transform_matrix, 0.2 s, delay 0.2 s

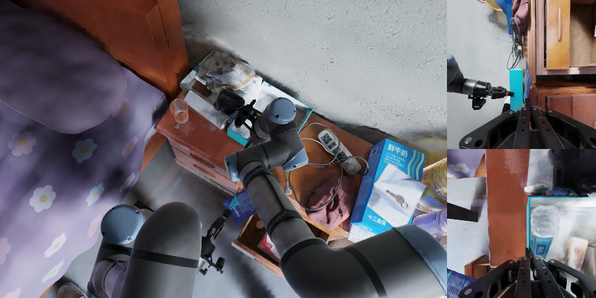R 469 143 74, -2 21 -98, 100 -3 -2, 4. L 213 81 27, 100 -6 -7, -7 1 -100, 1. Camera 65 1 1072, 31 20 -93, 54 -84 0
right matrix: 0.033 0.999 -0.016 0.469 0.978 -0.029 0.206 0.143 0.205 -0.022 -0.978 0.074; gripper: 0.004
left matrix: -0.056 -0.066 0.996 0.213 -0.998 0.006 -0.056 0.081 -0.003 -0.998 -0.066 0.027; gripper: 0.001

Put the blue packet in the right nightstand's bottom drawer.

right matrix: 0.029 1.000 0.003 0.469 0.978 -0.029 0.206 0.143 0.206 -0.003 -0.979 0.069; gripper: 0.000
left matrix: -0.056 -0.067 0.996 0.213 -0.998 0.006 -0.055 0.081 -0.002 -0.998 -0.067 0.027; gripper: 0.000
